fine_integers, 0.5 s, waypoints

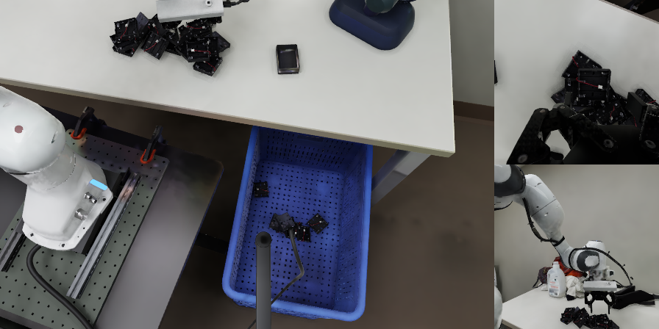R 429 -159 122, 1 -1 -100, -42 91 -1, 79. Camera -152 -481 831, 37 12 -92, 30 -95 0
42921,-15903,12204,-6768,30636,-153,7855

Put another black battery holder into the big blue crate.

43448,-15598,6870,-6950,30741,-19,7830
